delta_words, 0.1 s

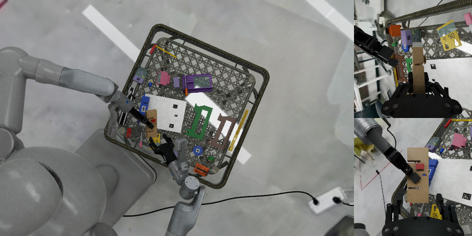R -79 1302 42, -48 44 76, 83 51 23, 60. L -120 1319 102, 58 66 -48, -57 75 35, 18. Camera 1491, 0 99 10, 100 0 0

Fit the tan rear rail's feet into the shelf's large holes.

R left 4 down 4 away 5 tipaway 0 open 1 L right 0 close 18
